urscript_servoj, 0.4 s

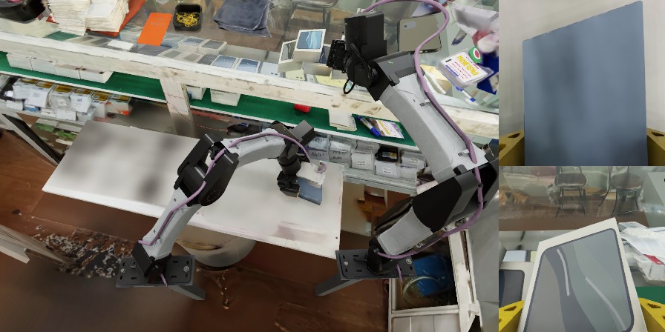R joints 20 93 100 -40 30 19, 451 -232 372, 86 -22 -47, -26 -97 -1, 64. L joints -52 137 107 -49 22 62, 255 -124 27, -19 -38 -91, -89 45 0, 68. Camera -141 41 849, 50 0 -87, -3 -100 -1
servoj([0.3534, 1.6213, 1.7410, -0.6959, 0.5292, 0.3271]) # right
rq_move(82) # right
servoj([-0.9124, 2.3873, 1.8696, -0.8540, 0.3889, 1.0857]) # left
rq_move(71) # left

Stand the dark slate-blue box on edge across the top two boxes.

servoj([0.3656, 1.6337, 1.7093, -0.7513, 0.5225, 0.3439]) # right
rq_move(46) # right
servoj([-0.9149, 2.3966, 1.8789, -0.8721, 0.3830, 1.0842]) # left
rq_move(116) # left
